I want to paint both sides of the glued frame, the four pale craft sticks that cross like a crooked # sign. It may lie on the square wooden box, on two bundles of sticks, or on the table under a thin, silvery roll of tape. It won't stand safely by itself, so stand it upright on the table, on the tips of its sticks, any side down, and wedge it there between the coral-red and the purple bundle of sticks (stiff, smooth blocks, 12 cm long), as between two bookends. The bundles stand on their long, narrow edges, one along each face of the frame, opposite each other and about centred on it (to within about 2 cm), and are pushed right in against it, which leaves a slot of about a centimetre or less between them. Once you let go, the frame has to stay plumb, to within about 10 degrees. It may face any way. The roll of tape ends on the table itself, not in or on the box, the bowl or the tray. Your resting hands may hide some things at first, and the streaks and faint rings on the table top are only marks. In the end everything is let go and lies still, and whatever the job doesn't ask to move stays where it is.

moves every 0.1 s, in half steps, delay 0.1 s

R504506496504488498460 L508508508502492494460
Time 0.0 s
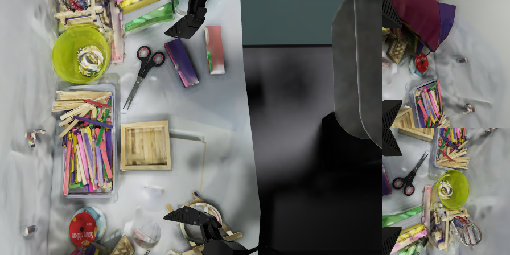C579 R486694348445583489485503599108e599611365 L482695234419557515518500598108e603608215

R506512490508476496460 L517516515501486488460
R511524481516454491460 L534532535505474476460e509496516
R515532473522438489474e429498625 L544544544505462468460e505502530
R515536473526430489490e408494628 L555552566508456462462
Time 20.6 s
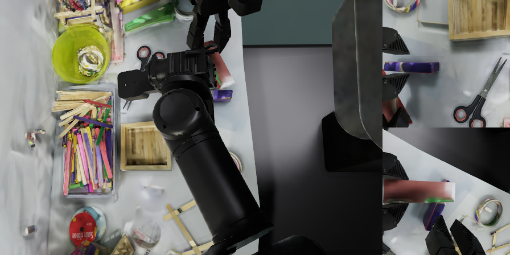C579 R510721332498586449417470453039e537596410 L506716308514598512494489599032e532625221

R462480416465440532490 L519430423550490542514
R460480414465438532490 L518432417548488540510
R460480414467438531490 L521434427546488538500
R458482412467440533490 L516460445535490530500
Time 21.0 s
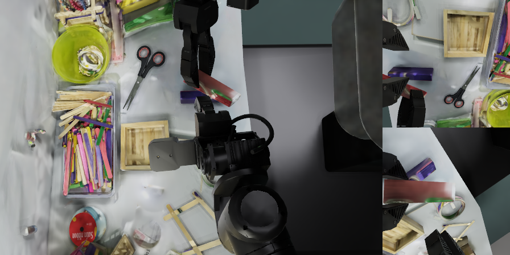C579 R505716314508570429454440435039e525603398 L506702292482587546496452588045e547617189

R458484414467442531490 L518486463525494521500
R465490425473448527490 L510508490512496509500
R469492435479456523490 L508526504
R480496459487470515490 L503514512
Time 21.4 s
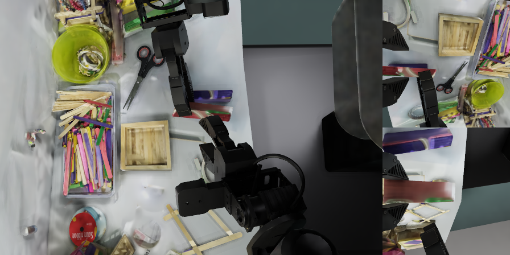C579 R499713298524557421493420440039e512608381 L509702289473579555497443582045e555610181

R487498473492482510490 L500506504e510506508
R494502492496492506490
R496500496
hold
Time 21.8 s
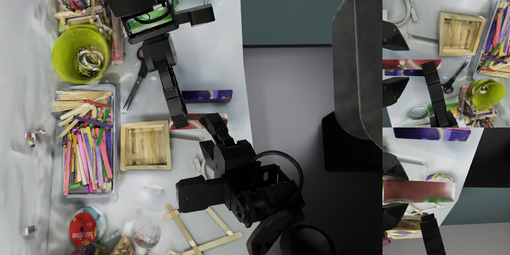C579 R497712295527555421501418443039e507608373 L508703289473579555497443582045e556612183

hold
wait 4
L501516512
L501532524
L501538528
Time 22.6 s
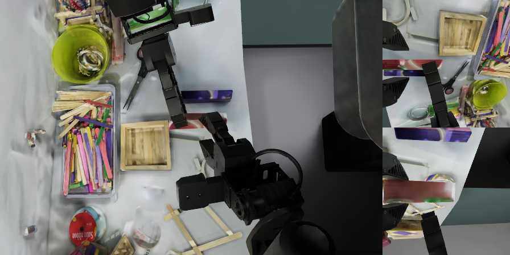C579 R497712295527555421501418443039e507608372 L509706292473579555498442582045e556614185

L501538526
L501528518
L501518512
L498508504
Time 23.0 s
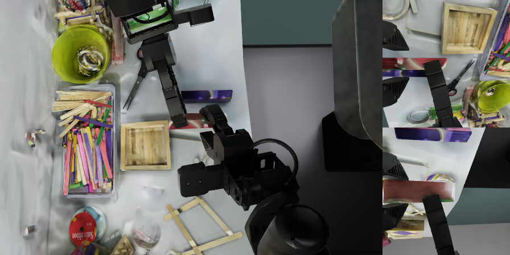C579 R497712295527555421501418443039e507608372 L509711296473579555497443582045e557618190

hold
L500500500500502500460
L500500500500502500460
L498502500500500500464
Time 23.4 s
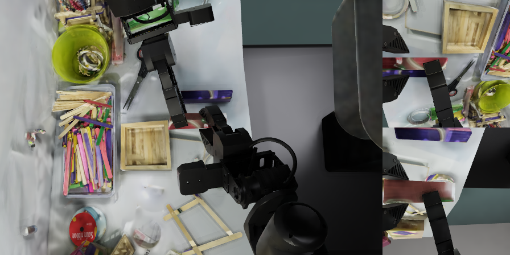C579 R497713295527555421501418443039e507608372 L509712296473579555498443582017e556618191

L500500502502500500483
L500498502502500500485
L500498502500500500485
L500498502500500500485
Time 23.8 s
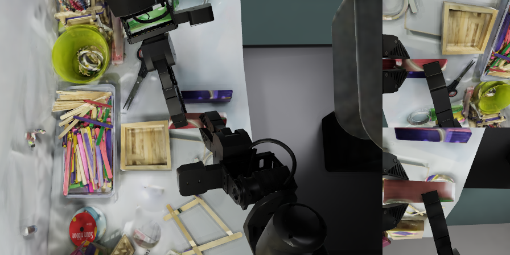C579 R497713295527555421501418443039e507608372 L509712296473579555498443582016e556618191

hold
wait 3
R502500500500500500522
R502500500500500500522
R500500500500500500520
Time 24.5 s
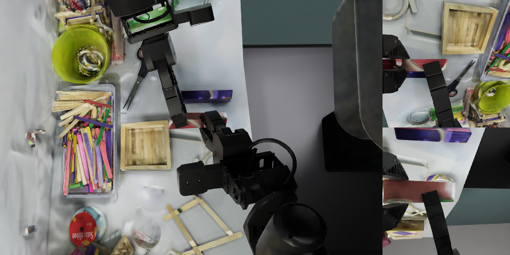C579 R497712295527555421501418443051e507608373 L509712297473579555498442582016e556618191

R500502502502500500509 L498504496
L498504496
L500502496
hold
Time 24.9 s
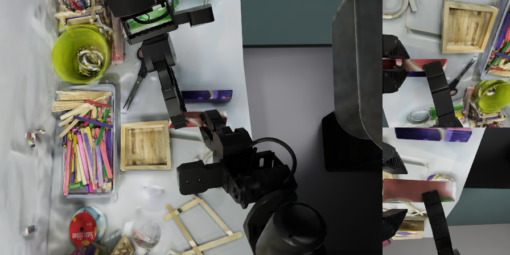C579 R497713295527556421502418443059e507608373 L509712296473579555498442582016e556618191

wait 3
R495488516
R487476533
R478466553
R475458559
R478464551
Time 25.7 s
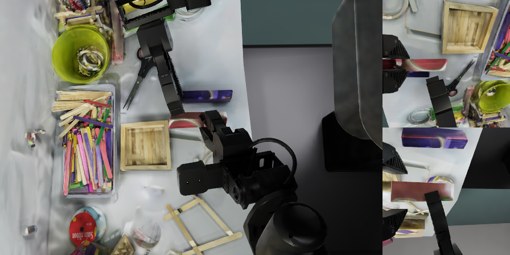C579 R495707302528556422501418442059e507604379 L509712296473579555498442582016e556618191

R482472537
R493486516
R494496506
hold
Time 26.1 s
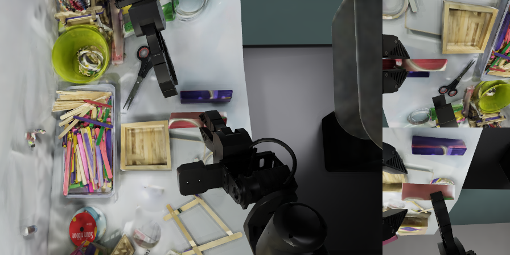C579 R492703309527556422501418442059e506601385 L509712296473579555498442582016e556618191

hold
hold
R510510510506502502460 L504510506488500501490
R521520519512506505460 L506522510474500501490
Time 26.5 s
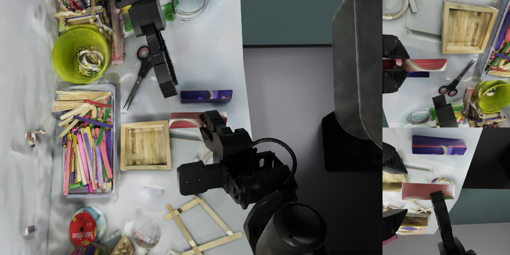C579 R493704309526558423502419441052e509600388 L509713295472581551498446584016e556620194

R546540538523512513460 L517534527454502498490
R566556553533516519467 L521548531436502499490
R581558559535518516478 L522542541440502499490
R578552551533518515490 L521544533444502498490
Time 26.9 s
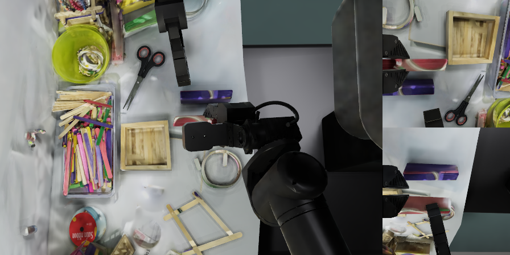C579 R502715320510576436504435424000e519599399 L513722300474595515497484599016e555627209

R557546530523514511500 L511542518466502499490
R543544512514508505500 L505540512488502499490
R522550495506504502500 L500536496
R513552481 L498522502
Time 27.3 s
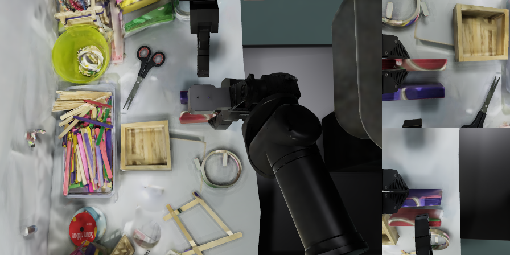C579 R510724323501584445502445416000e528600403 L514730302475597499498500600016e554631224

R503548486 L498510502
R504540490 L498502502
R502530498 L498500502502500502518
R502524500 L498500502502500502518
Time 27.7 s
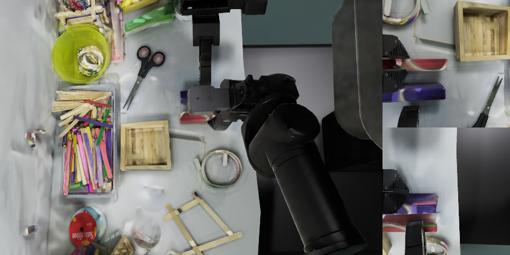C579 R510732321501583445502445417000e527605398 L514731302474597500498500600017e554631225

R502514502 L500502500500500500515
R502506500 L502502502500500500506
hold
hold
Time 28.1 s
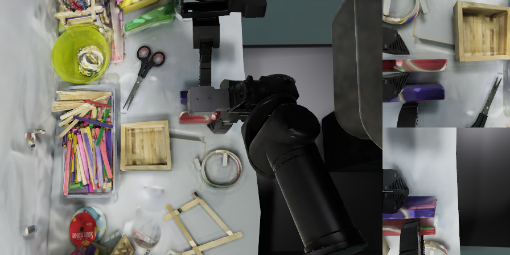C579 R510734321501584445502445416000e527607396 L514731302474597500498500600032e554631224

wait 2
L500480502
L500460500
L502442494
L501434486500500502500
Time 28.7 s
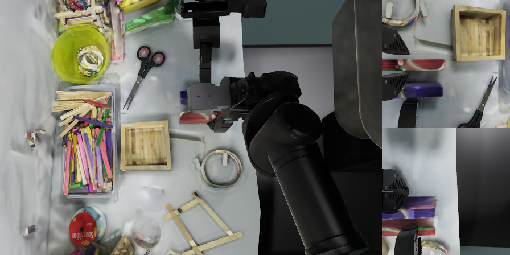C579 R510734321501584445502445416000e527607396 L514724301473596499497500600032e555630220

L500458444499494512500
L500486404497488520500
L511504377495486522495
L509502378495486524495e561466431
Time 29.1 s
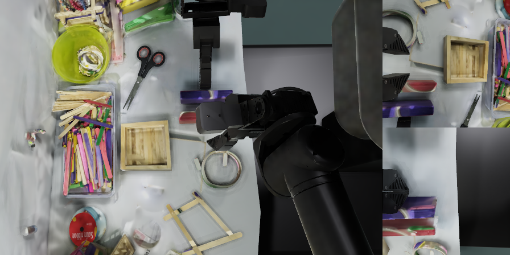C579 R510734321501584445502445416000e527607396 L512718285460592495490501599031e561627209

L510502373495486522500e561464439
L508504370495484522500
L504504368495486524500
L506504368493486524500
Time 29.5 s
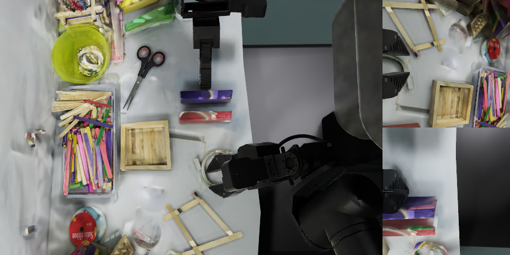C579 R510734321501584445502445416000e527607396 L513718259445583489480500598028e570620198

L506504368493486522500
L506506374493486522500
L500520400495488518500e530492507
L497536426496492510500e523506523
